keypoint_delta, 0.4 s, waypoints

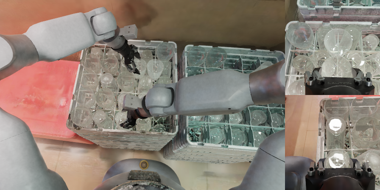R -90 785 198, -50 87 4, 9 0 100, 59. L -14 749 436, 41 91 -2, -5 0 -100, 75. Camera 1590, 0 93 36, 100 0 0

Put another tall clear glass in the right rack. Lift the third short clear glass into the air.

R501359501503500542496499460 L501499500503500540499500458
